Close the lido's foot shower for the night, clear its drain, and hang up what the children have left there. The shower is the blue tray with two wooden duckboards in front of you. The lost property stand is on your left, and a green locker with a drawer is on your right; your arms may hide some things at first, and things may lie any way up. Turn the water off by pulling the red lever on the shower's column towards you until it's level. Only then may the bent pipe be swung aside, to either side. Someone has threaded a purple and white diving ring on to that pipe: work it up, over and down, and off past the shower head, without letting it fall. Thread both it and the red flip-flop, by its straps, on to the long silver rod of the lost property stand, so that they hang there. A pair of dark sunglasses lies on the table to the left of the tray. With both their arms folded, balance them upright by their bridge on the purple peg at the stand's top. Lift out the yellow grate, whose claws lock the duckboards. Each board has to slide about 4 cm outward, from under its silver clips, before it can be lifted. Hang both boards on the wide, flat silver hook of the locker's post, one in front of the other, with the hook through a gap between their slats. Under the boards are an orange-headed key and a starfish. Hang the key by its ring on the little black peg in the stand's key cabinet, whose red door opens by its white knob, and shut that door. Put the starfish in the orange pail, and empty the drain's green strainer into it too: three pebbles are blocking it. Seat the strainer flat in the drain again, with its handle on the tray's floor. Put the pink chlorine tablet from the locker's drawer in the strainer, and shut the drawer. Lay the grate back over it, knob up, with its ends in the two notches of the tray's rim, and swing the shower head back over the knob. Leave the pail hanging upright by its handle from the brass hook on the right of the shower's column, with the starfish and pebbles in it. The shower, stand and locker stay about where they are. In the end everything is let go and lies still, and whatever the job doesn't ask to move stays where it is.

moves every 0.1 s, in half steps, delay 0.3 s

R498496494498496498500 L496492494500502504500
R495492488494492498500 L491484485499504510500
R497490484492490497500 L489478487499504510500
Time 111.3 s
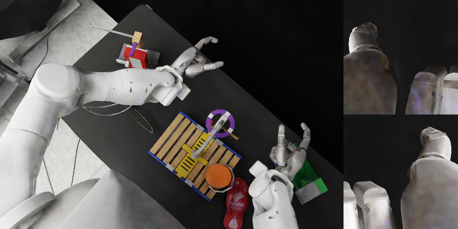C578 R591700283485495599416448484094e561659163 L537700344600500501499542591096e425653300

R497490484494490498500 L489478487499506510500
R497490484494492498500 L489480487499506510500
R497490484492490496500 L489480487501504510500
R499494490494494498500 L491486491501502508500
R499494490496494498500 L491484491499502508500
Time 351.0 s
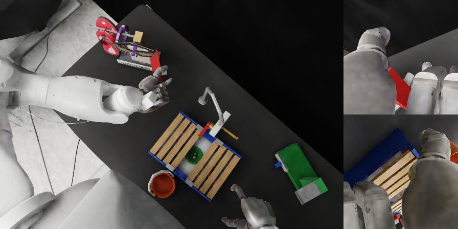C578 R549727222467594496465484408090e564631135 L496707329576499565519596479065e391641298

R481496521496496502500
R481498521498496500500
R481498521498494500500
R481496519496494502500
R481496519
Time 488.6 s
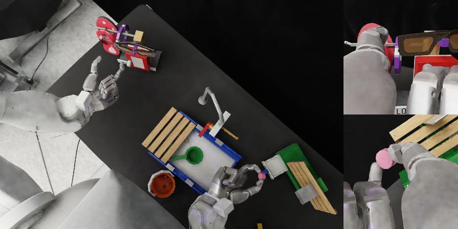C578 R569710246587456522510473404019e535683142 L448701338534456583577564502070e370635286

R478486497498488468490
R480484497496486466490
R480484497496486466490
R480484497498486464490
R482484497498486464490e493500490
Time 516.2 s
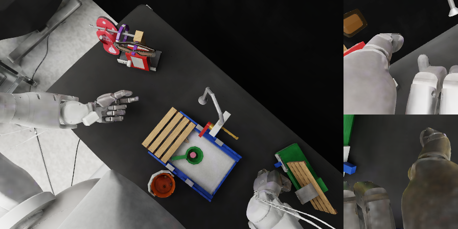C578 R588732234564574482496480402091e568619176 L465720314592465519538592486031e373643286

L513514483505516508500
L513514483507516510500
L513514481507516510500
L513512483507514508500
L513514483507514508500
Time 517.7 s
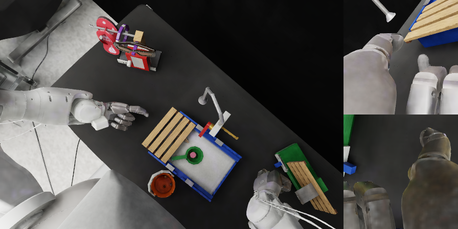C578 R588732234564574482496480402091e568619176 L474730301597488478511599494031e376647287

L506506492502506504500
L506506492502506504500
L504506492504506502500
L504504494504504502500
L504504494502504502500
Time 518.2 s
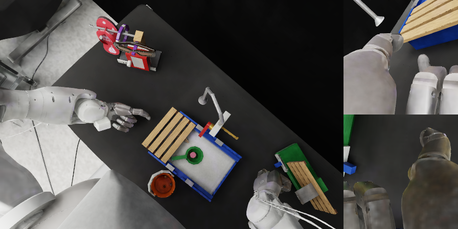C578 R588732234564574482496480402091e568619176 L476731299595492471507600496031e377648287

L504504494502506502500
L504504494502506502500
L504504494502504502500
L504504494502504504500
L504504494
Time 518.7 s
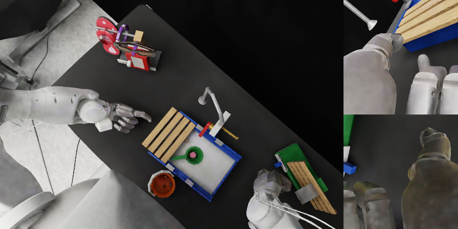C578 R588732234564574482496480402091e568619176 L477732297594495467505600498031e378649287

L504504494502504502500
L504504494502506502500
L504504496502506502500
L504504494502504502500
L502502496
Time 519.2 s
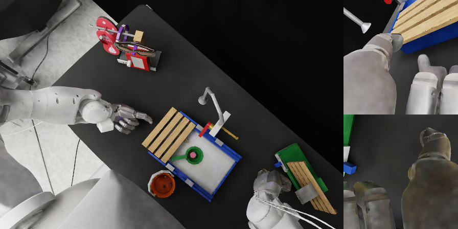C578 R588732234564574482496480402091e568619176 L478734296593498463502600499031e379650288

hold
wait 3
L506502496
L514504495502502500500
L514504493
L512502495
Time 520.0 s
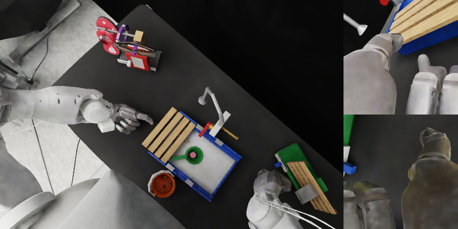C578 R588732234564574482496480402091e568619176 L479734295592499461501600500031e380651288

L512502497
L512502497
L506500496
L504500496
L506502496
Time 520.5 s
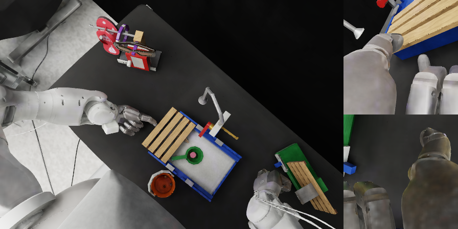C578 R588732234564574482496480402091e568619176 L482735293592499461501600501031e381653288

L508502497
L508500499
L508500499
L506502498
L506502496
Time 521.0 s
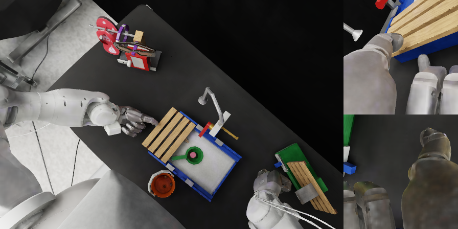C578 R588732234564574482496480402091e568619176 L484735293592499461501600501031e382654288

L506500498
L506500498
L506500496
L506500496
L506500496
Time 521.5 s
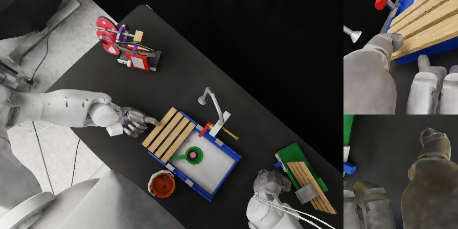C578 R588732234564574482496480402091e568619176 L486735292592499461501600501031e383655288

L506500496
L504500498500502500470
L502500500500502500470
hold
hold
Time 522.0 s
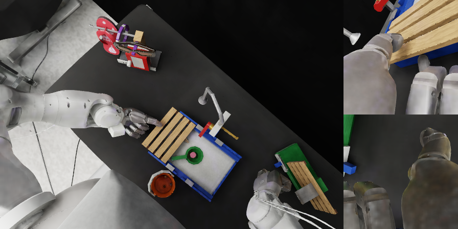C578 R588732234564574482496480402091e568619176 L487736291592499460501600501004e383655288

hold
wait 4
R494496502502504506500 L500488500
R490490503503508512500 L500476500
R488488503505508514500 L500470502
R488490501505508516500 L500470502502500498499
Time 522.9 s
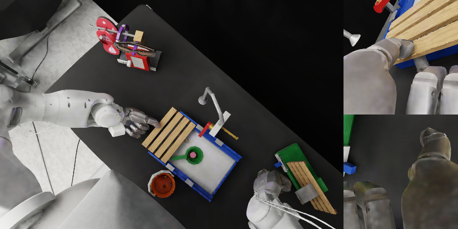C578 R588732234563575481495480402091e568618175 L487735291592500460501600501004e383655288

R494494502503506510500 L500480502
R494492502503504508500 L502480502504500494499
R490490501503506512500 L502472502508500493499
R490490503505508514500 L500470500508500493499
R488490503505508514500 L500472502509500491499
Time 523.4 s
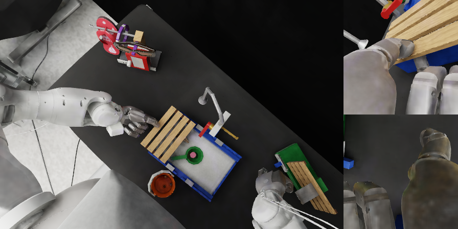C578 R585729234553583480491483402091e568617171 L487729291592499460502600503004e381651289

R490492501503506510500 L502476502508500493499
R492492503503506510500 L502476500508502493499
R490492503505506514500 L502472500511502491499
R490490501505506514500 L502470500513500489499
R490490501505508512500 L502470500513500489499
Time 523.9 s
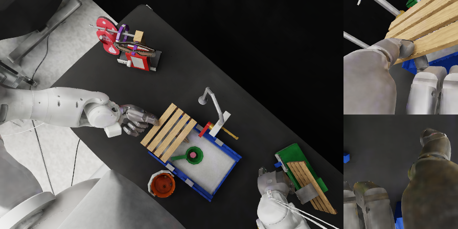C578 R583727235541589480486485402091e569616167 L487722291591497459509599512004e379648289

R490492503503506512500 L502474500509500491499
R490492501503506512500 L506476496511500491499
R492490503505506512500 L508474493513502491499
R490490503505506514500 L508472493511502491499
R490490501505508514500 L510472495511500491499
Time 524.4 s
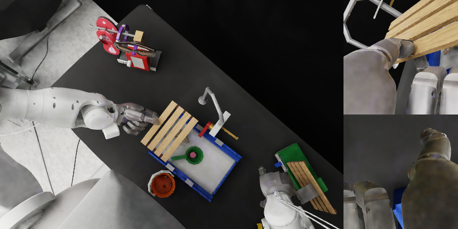C578 R580724235529594482481487403091e569616163 L488715291591493458518596522004e377645289

R492492501503506510500 L508476495511500491499
R492492501503504510494 L511480491511500491499
R490492501505506512494 L515480487511500491499
R490492501505506512500 L517480483509502491499
R490492501503506510500 L515480485508502493499
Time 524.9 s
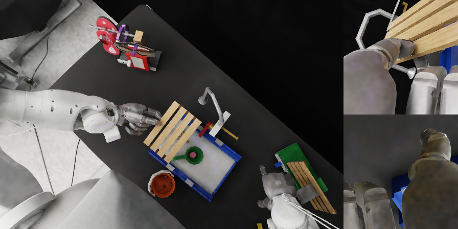C578 R577722236516597484477488403091e569616160 L491709289590491457525591532004e377644288

R492492501503506510500 L515480485510500493499
R494494502503504510500 L515482487508500493499
R494494502503504510493 L515484487506502492499
R492492501503506510493 L517482485509502491499
R492492501503506510500 L517480483509500491499
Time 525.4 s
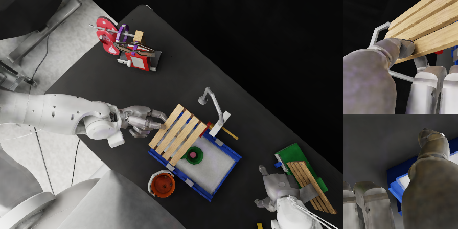C578 R575720236506599487473489404088e569616156 L495704286589489456531586540004e377646288

R492492501503504510500 L517482483508500493499
R492494501505504510500 L517482485508500493499
R492494501505506510500 L517480485509500491499
R494496500502504506500 L511488489506502494499
R494496500502502506489 L513488489506502496499
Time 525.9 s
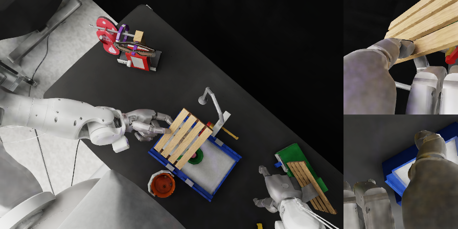C578 R573718236495599490469489405081e569617154 L499700282588486454537580547004e379648288

R492494499503504510489 L517484485508500493499
R492492501503506510500 L517482483508500493499
R492492501503506510500 L517482483508500493499
R492494499503504510500 L517482483508502493499
R492494499503504510500 L517482481508502493499
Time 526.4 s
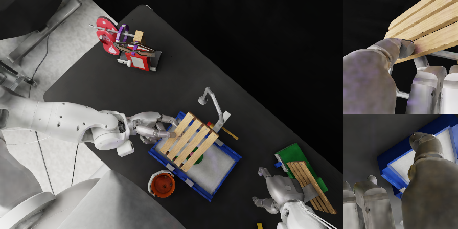C578 R571716236487599493466489407069e568618152 L503696278587485453541574553004e381651288

R494496502504504506500 L513486487506500494499
R496496500504504506487 L513484487506500494499
R494494500503504508487 L515482485506502492499
R492494501503504510500 L517480483506502492499
R492494501505504510500 L515480483508500493499
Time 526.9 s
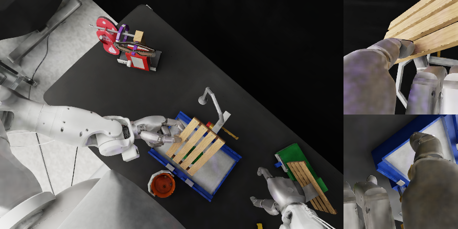C578 R570715236479598497463489408062e568619149 L507693274586485452545568559004e383654288

R492494499505504508500 L515482483508500493499
R492494499503504510500 L517482483508500493499
R494494500503504510500 L515482483508502493499
R494494500503504508488 L513480483508502493499
R494494500503504508488 L513480483508500493499
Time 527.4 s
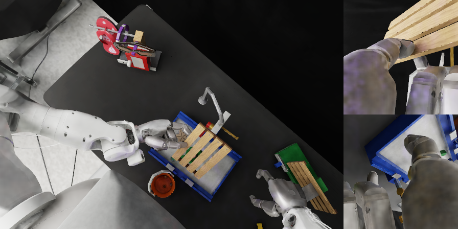C578 R568713236470595501460489409056e568619147 L511689270585483450549560564004e386657288

R494494502503504508500 L515480483506500492499
R494494502503506508500 L515480483506502494499
R492494499503506510500 L515480483508502495499e518502507
R492494499503504510500 L515480483508500493499
R494494500503504508500 L515478483508500493499
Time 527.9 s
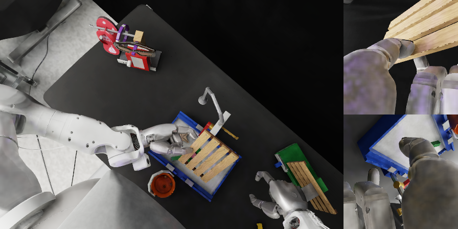C578 R566712236463593505457488411044e567620145 L515684266584482449552552567004e389660288

R498496500 L509486489504502496499
R490490499507506514492 L502494496
R482482501512512527492
R490490499507508518500
R490488499507508518495
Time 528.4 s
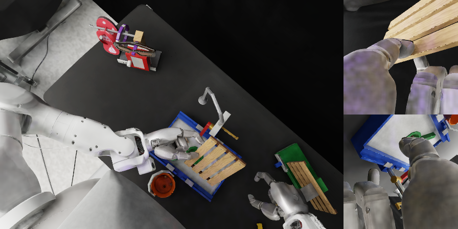C578 R564710236454588511454487412040e567621142 L518681263583482447554547570004e392661289

R482482499510514529495
R482480497512516531500
R484480499512514531500
R484480499512514531500
R484480499512514531500
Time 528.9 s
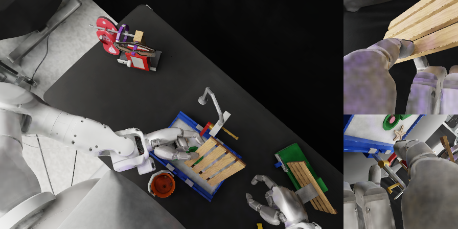C578 R560705236436573525448483417032e566624138 L518680263583482447554547570004e392661289

R486480499512514531500
R486480497512516531500
R484480497514516531500
R486480499514514531500
R486482501512514533500
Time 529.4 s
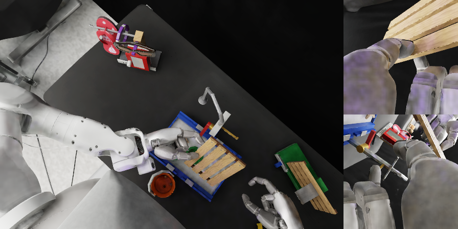C578 R556699235423547542443475422032e564627134 L518680263583482447555546570004e392661289

R484482501510514531500e493520488
R490490499507508516500e493516486
R492494497505506516500
R490486501509508523500
R488488499509508521500
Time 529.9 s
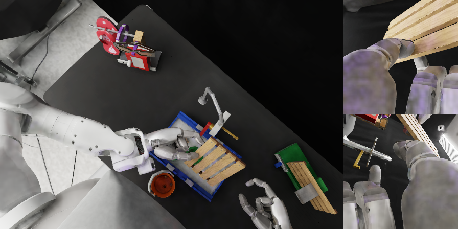C578 R552695235419522555441468426032e563630132 L518680263583482447555546570004e392661289

R490488499507508516500
R492488501507508516500
R492490501507508516500
R492492501505506514500e493516490
R494494500503506512500
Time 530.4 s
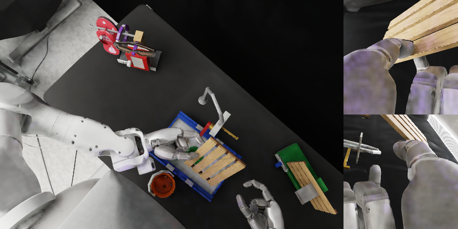C578 R550691235422502562442463428032e562633131 L518680263583482447555546570004e392661289

R494494500503506512500
R494494500505504512500
R494496498503504510500
R494498498501504510500
R496494502503504508500
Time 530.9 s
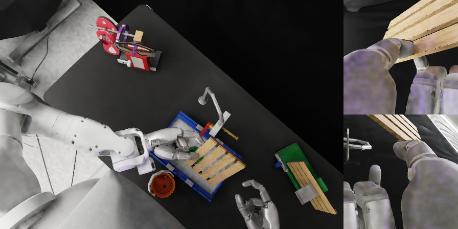C578 R548688236425490566443459429032e561636129 L518680263583482447555546570004e392661289

R496498500504502506500
R496498500502504506500
R494498500501504508500
R496496500503504510500
R494496500503504510500
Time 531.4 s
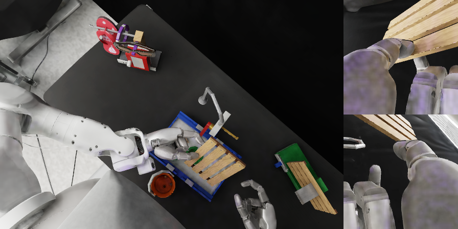C578 R547687236429483568444457430032e559639127 L518680263583482447555546570004e392661289

R494496500503504510500
R496496500503504510500
R494496500503504510500
R496498500
hold
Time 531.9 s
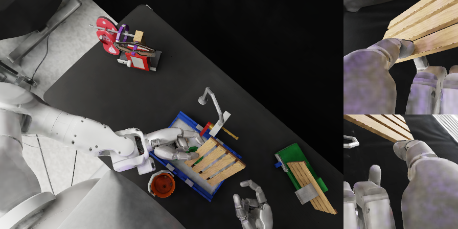C578 R546686236433474570445454431032e557642125 L518680263583482447555546570004e392661289

hold
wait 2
R493496510502500498500
R487492517
R485492519502500496500
R489494517504500496500
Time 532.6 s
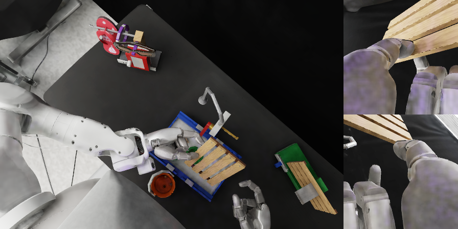C578 R545685237435472570445454431032e557643125 L518680263583482447555546570004e392661289

R489494515
R491494513502502498500
R491496513e492518497
R491498513e490520495
R490506507
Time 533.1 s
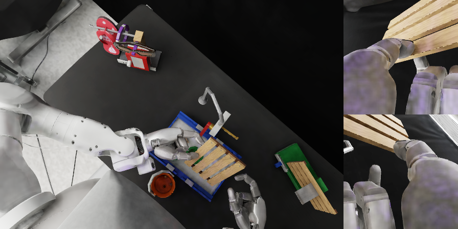C578 R542683241434471570444457430032e557646127 L518680263583482447555546570004e392661289

R493500510
R495498510
R496498508
R496498508
R496498508e490516495
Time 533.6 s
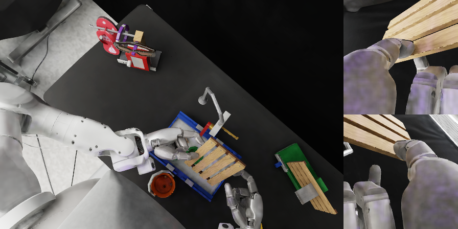C578 R540682244435471570444457430032e556649127 L518680263583482447555546570004e392661289

R496498506e488518495
R494504504
R496500506
R496498506
R496498506
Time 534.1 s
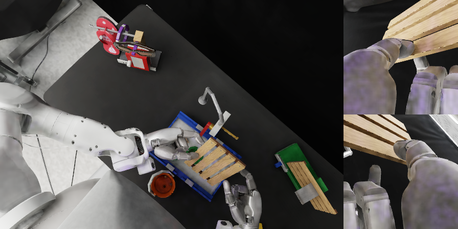C578 R539682246435471570444457430032e555651127 L518680263583482447555546570004e392661289

R496498506
R496498506e490516497
R496498506e488518495
R492502503
R496500502500500498469
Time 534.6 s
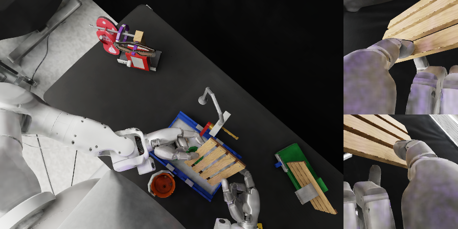C578 R538681248435472570443458430032e554653127 L518680263583482447555546570004e392661289

R500500500500500498469
hold
hold
hold
hold
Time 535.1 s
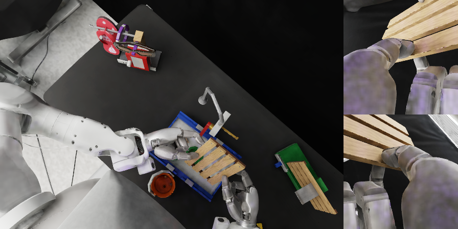C578 R537681248434472570443457429003e553654127 L518680263583482447555546570004e392661289

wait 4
L498502500500500500514
L496504498500500500511
L494504498500500500517
L494506500500500500513
L498504500500500500506
hold
L492502505
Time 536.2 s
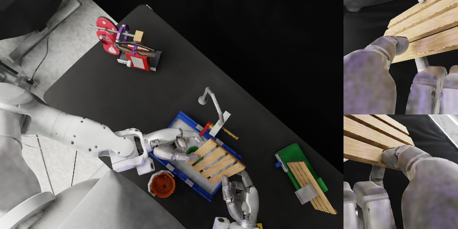C578 R537681248434472570443457429003e553654127 L517681263583482447555546570021e391661289

L485504509
L483506511
L485504509
L488504507
L490504507
